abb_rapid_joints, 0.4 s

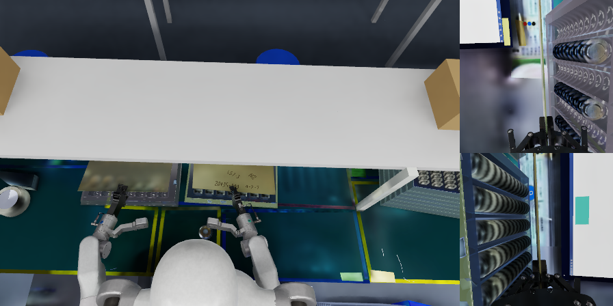R joints -24 7 -18 -113 -84 1 13, 426 -67 117, 91 32 -26, 28 -1 96, 2. L joints 30 24 -21 -103 59 -24 -7, 418 370 119, 95 -17 -26, -27 0 -96, 2. Camera 46 -43 1290, 42 -1 -91, 2 -100 2
T_ROB_R: MoveAbsJ [-23.6,7.2,-18.0,-112.5,-84.5,0.8,12.8], vmax, fine, tool0;
T_ROB_R: g_MoveTo 1.9;
T_ROB_L: MoveAbsJ [29.6,23.9,-20.8,-103.3,59.4,-23.6,-7.4], vmax, fine, tool0;
T_ROB_L: g_MoveTo 1.8;

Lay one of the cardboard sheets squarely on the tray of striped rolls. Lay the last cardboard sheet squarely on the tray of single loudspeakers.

T_ROB_R: MoveAbsJ [-21.5,9.0,-19.9,-109.7,-82.7,2.9,10.8], vmax, fine, tool0;
T_ROB_R: g_MoveTo 0.0;
T_ROB_L: MoveAbsJ [28.3,24.0,-19.8,-101.3,60.3,-23.7,-6.2], vmax, fine, tool0;
T_ROB_L: g_MoveTo 0.0;
